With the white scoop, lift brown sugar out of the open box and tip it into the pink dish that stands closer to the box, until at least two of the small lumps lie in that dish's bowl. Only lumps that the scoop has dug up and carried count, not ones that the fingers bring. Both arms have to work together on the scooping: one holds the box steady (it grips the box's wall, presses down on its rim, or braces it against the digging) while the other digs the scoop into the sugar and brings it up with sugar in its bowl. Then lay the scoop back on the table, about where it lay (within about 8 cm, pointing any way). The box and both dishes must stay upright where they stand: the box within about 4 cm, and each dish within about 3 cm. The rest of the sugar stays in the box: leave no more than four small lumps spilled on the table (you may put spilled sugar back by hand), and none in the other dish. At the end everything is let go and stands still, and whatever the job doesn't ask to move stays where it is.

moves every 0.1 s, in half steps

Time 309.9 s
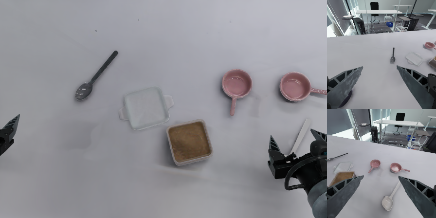C571 R567697300488559580599499516082e595631179 L418698313528560575594499466083e368634198

R504514499489468494484 L536510499498514502494
R510526500477436486484 L575520498497530505494
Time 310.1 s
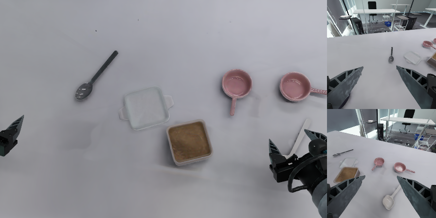C571 R566699299475564573594499533071e596629181 L423699313532560573592500460079e367634201

R527530503474428481476 L593526499497538505491
R521532504472428483483 L593526499497538505494e481486591
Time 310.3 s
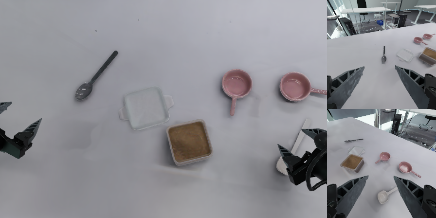C571 R568702299462572558582498557055e600627190 L432702313541562567585500448074e365632210

R520532506474426481481 L591526497497536505491e486474607
R518530509479426477488 L591524499497536505493
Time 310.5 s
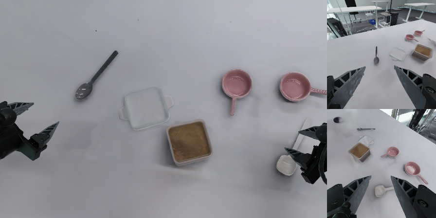C571 R570706298454580539563499577043e602624202 L442704313548563561578500438068e364628221

R516530509485426472494 L589528497495538507490
R516530509490424469500 L589528497495538507493
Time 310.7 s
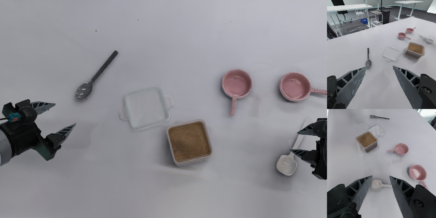C571 R572709299454586522540497592040e603622213 L451706313555564554570500428062e365621237

R514530508492424469500 L587530496497538507491
R513532504490426469500 L588532493498538509493
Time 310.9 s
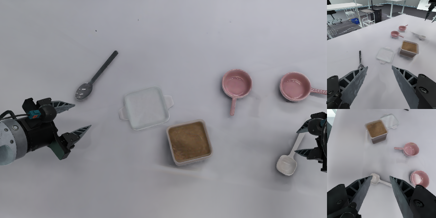C571 R574712299460591508513497599040e602620224 L460709313560566546560501420057e370615252

R511534504493424475500 L590530493495538507491
R511534506497420482500 L593528495495538505493
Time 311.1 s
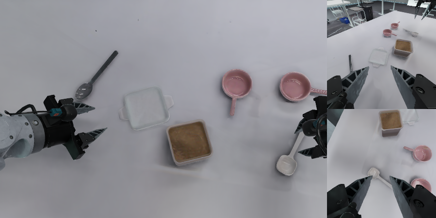C571 R575715299467594496483498599040e600619233 L469712312564568536549501413051e378613263

R515534501500420488500 L589528497497538505491e590482601
R515534501500420492500 L589526497497538505493e597484594
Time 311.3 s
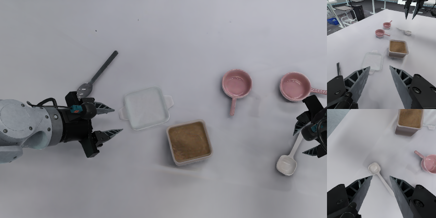C571 R577718299473596488455499589040e597620240 L478714312568569526537500407046e386612273

R514538499501422496500 L579526497499532506493
R513540502501424496500 L575522498499524504500
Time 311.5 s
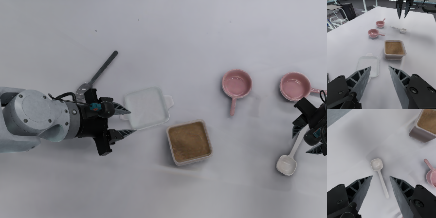C571 R579722300479596482431499572040e595621245 L486717312569570519527500404042e394612279

R514556499499440496500 L567518498498512502500
R512570500498454498500 L559516499e570498538
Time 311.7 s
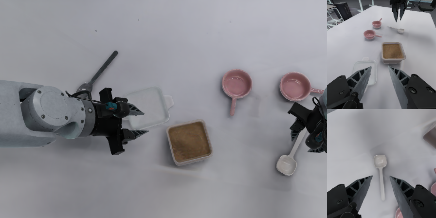C571 R581728300485596479417499556040e592623249 L493718312569570517524500403041e401612283

R505548495496478501500 L553516498e571494533
R495516497 L548518497
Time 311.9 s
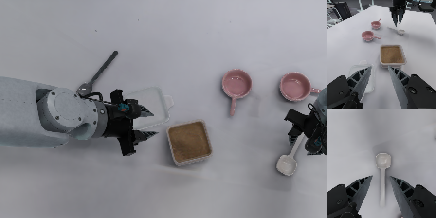C571 R581732299486596476414500551040e591625252 L498720311569571517524500403041e407612286

L528510499
L512504498
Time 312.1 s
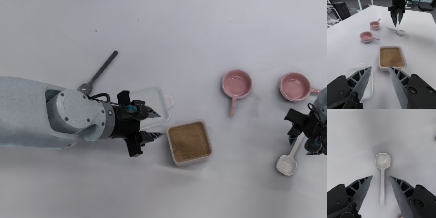C571 R581732299486596476414500552040e591625252 L501720311569571516523500403041e409613288

hold
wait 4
R498524500500502500491
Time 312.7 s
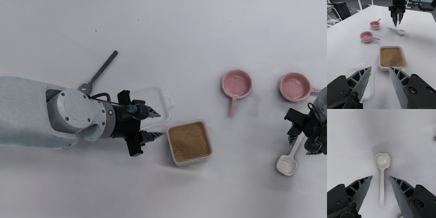C571 R581732300485596477414500552038e590626252 L501721311569571517523500403041e410613288

R494550499500504500491
R495548495500504498490
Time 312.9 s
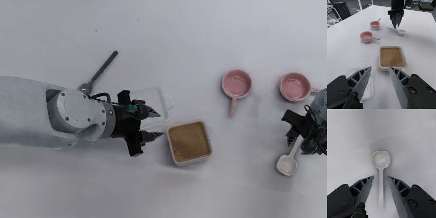C571 R580737300485596477415500553030e589628253 L501721311569571517523500403041e410613288

R497534494498500498494
R500518498500500500491
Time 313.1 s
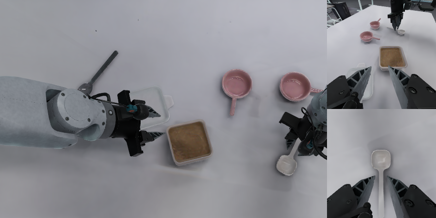C571 R580740300485596477415500553025e588630254 L501721311569571517523500403041e410613288

R500512498500500500493
R502506500500500500476
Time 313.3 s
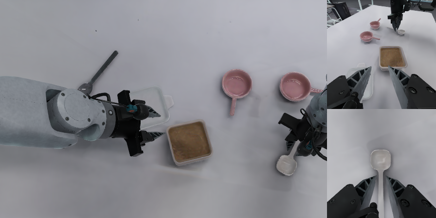C571 R580741299485596477415500553015e588630254 L501721311569571517523500403041e410613288

R502504500500500500479
R500502500500500500491
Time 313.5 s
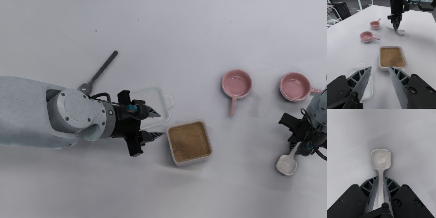C571 R580741300485596477415500553009e588630254 L501721311569571517523500403041e410613288

R500502498500500500492
R500502498500500500492
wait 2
R497490494500522500492
R494478491500544500492
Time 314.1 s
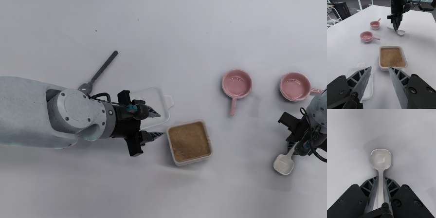C571 R579740299482596479422499562009e589629253 L501721311569571517523500403041e410613288

R497482484500566498492
R497492482500580498492
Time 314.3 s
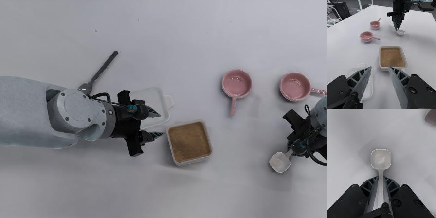C571 R578738298478596484441499581009e592628249 L501721311569571517523500403041e410613288

R496498476498584500492
R496498478498584500492
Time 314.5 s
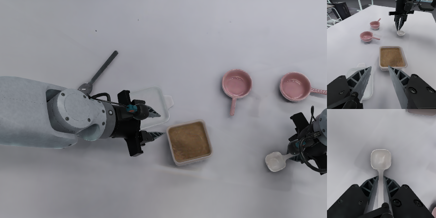C571 R577739296474596491469500595009e595627243 L501721311569571517523500403041e410613288

R494496479500584500492
R490494481502586502492
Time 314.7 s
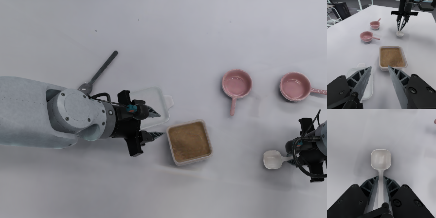C571 R576739295473596500501500600009e598626236 L501721311569571517523500403041e410613288

R490496481500584502492
R492498479500582502492
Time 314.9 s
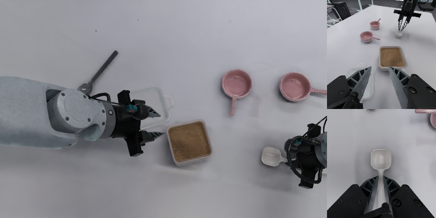C571 R575738294474596509532500595009e601626230 L501721311569571517523500403041e410613288

R492510481500566500492
R494520481498550500492
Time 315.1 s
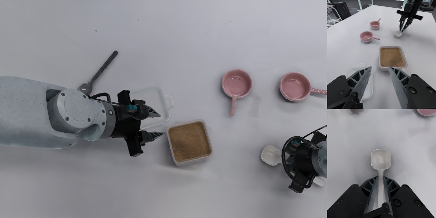C571 R574740292477596515553499585009e602626226 L501721311569571517523500403041e410613288

R494510491507524513519
R497498494515506524519
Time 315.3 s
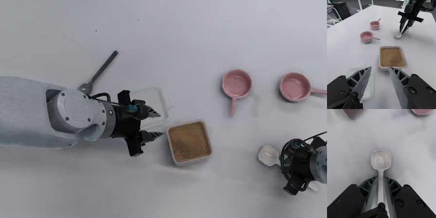C571 R573740292472594520557500582019e602627223 L501721311569571517523500403041e410613288

R506496497522504532516
R506498497528502539500
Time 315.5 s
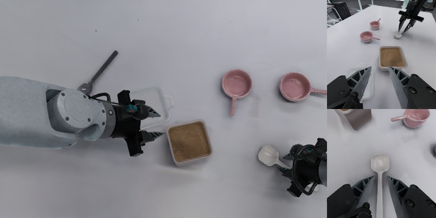C571 R572739293459586530558499582028e602627221 L501721311569571517523500403041e410613288

R508504490529502543500
R508506490529502545500
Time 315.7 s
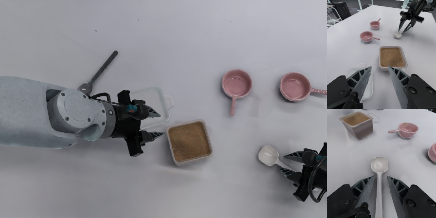C571 R572737294445573541559499581029e602629221 L501721311569571517523500403041e410613288

R506508489531500545500
R502512489531498543500
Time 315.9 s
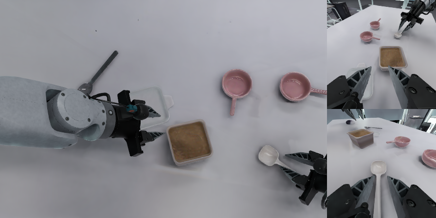C571 R572736294434556550559499581029e601634225 L501721311569571517523500403041e410613288

R499516486529498543500
R496516489529498545500
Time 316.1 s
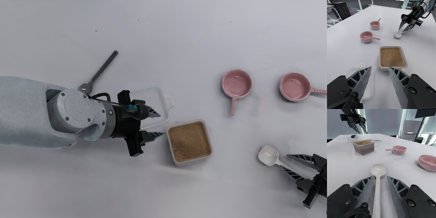C571 R573735294426538555559500580029e597643229 L501721311569571517523500403041e410613288

R492524489517498527492
R488528492511498514492e463578497
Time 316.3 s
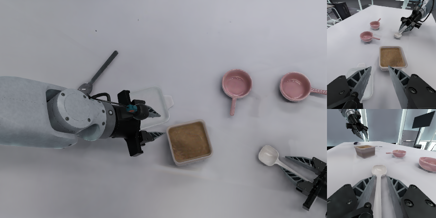C571 R572737293422528556559500581024e593652230 L501721311569571517523500403041e410613288

R491522494503498506495
R498512498
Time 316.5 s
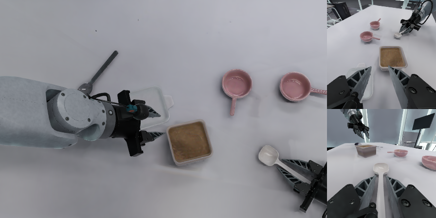C571 R571739293422527556558500581021e591657230 L501721311569571517523500403041e410613288

R500504500
hold
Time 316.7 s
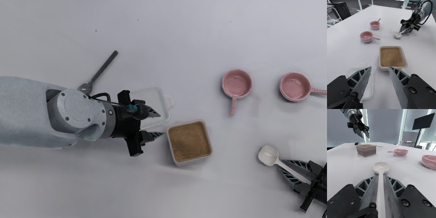C571 R571739293422527556558500581021e591657230 L501721311569571517523500403041e410613288

hold
hold
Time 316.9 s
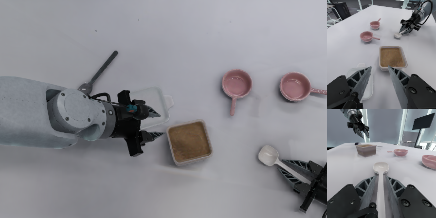C571 R571739293422527556558500581021e591657230 L501721311569571517523500403041e410613288

R498500502500500500479 L517510505500500500492
R498500502500500500479 L536518509500500500492
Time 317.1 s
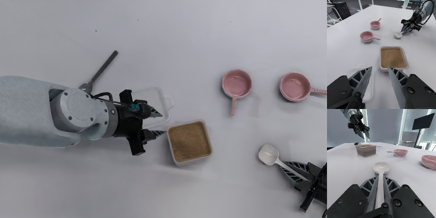C571 R571739293422527556559500581009e591657230 L503722312569571517524500403036e412614289

R498500500500500500491 L547522509500500500488e563508519
R500500498500500500492 L544522508500500500491e568502518
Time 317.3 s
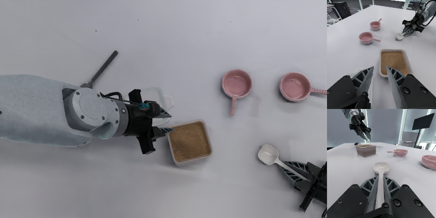C571 R571739293422526556559500581009e591656230 L508724313569571517525499403028e417615290

R492470500480510514492 L527526505502504502493
R486438501459522530492 L513528504
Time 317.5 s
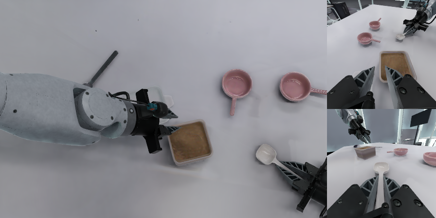C571 R569737293423527557562514577009e594652228 L510726314569571517524500403024e422616291

R484420503456526535492e551412446 L502526500500500500492e536504505
R482420503456526535492e539422440 L502522498498500500493e540496505
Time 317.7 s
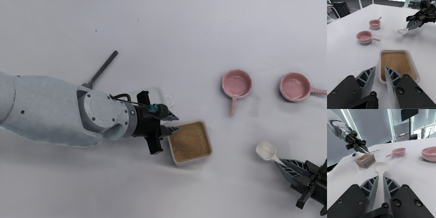C571 R567729293424528559566535567009e598644223 L511729314569570517524500403019e425617292

R472432503456526535492 L498518498500502502488
R462444503456526535492 L498512500500502500491
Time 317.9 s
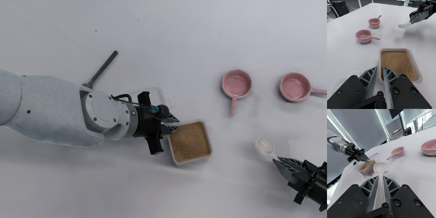C571 R563724293427529562566554552009e601637219 L511730314569571517524500403011e428617292

R446456506456526535492 L498514498500500500495e529496503
R436466506456524535492 L498516498e537494501
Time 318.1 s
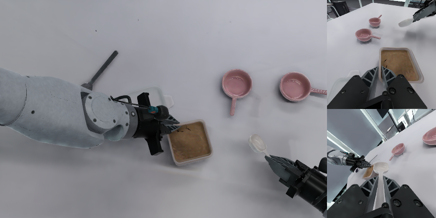C571 R557721294429531564562570535009e602633215 L511731314569570517524499403008e430617292

R428470506456524535492 L497512496500502502492
R426472506456524535492 L496506499500502502493
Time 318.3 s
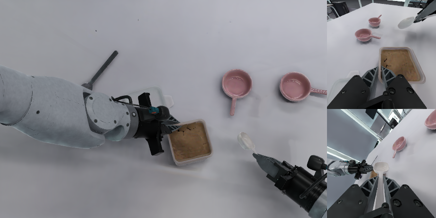C571 R550718294431533565554582516009e602631213 L511732314569570517524500403007e432616292

R425474504456524535492 L495504497500502502494
R425476504456524535492 L495504497500502502494e526488499
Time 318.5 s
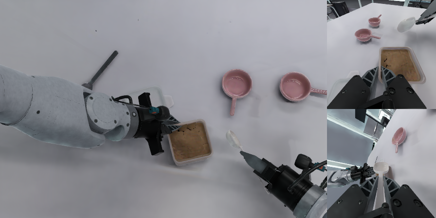C571 R543717295433535565544590496009e603630212 L511732314569570517524500403007e433616292

R423474502456524535492 L493504497498500502494e532486498
R422474505456522535492 L493506497
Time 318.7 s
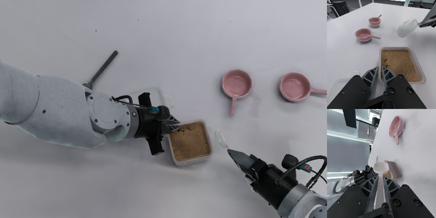C571 R535715295435538565531592476009e603629212 L511732314569570517524500403007e436615292

R422476505456522535492 L495504497
R423476504456522535492 L495504497
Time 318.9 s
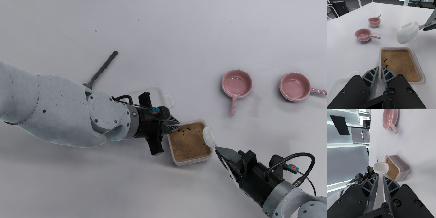C571 R528713296436541565516589458009e603630213 L511732314569570517524500403007e436614292

R425484502460520534492 L495504497e524492497
R432492505465518529492 L495504497e530490498
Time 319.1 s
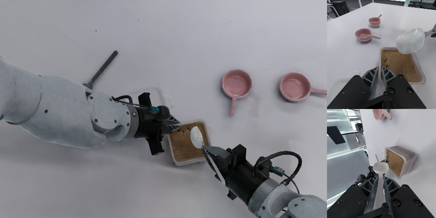C571 R521712296436543563501583444009e602631215 L511732314569570517524500403007e437614292

R442518503481508516492 L493504497
R448536504 L493504497
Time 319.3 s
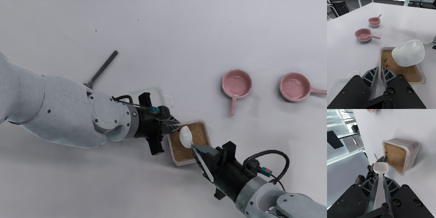C571 R516714297435543563496581441009e602634218 L511732314569570517524500403007e439613292

R471530499 L493504497
R487512494 L493504497e516496499
